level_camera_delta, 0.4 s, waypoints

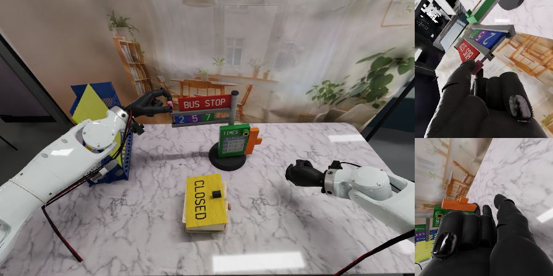R 342 585 392, 25 76 59, 95 -10 -28, 26, tips 17 -120 197, 19 -157 196, -3 -121 122, 12 -123 89, 27 -118 103. L -126 377 512, 99 7 8, -8 3 100, 13, tips -6 128 212, -15 148 196, -22 118 121, -8 119 114, 8 117 107. Camera 704, 0 73 68, 100 0 0

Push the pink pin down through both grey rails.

R500500500500500500503t500500500i500500500 L500511500500500500487t499499501i500500500m500500500
